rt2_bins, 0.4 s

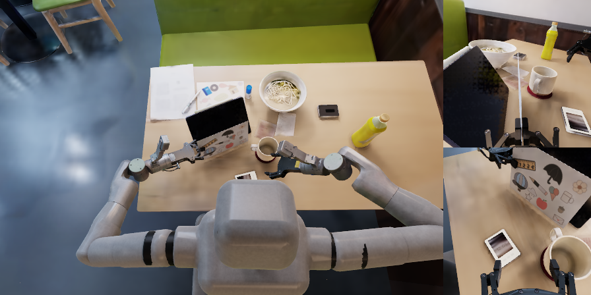R 309 -108 145, 24 70 -67, 95 -32 0, 70. L 387 159 103, 40 -91 -11, -89 -41 17, 2. Camera -23 58 1188, 36 2 -93, 1 -100 -2

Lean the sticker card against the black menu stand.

0 128 128 128 128 128 128 0 136 123 126 130 121 124 255
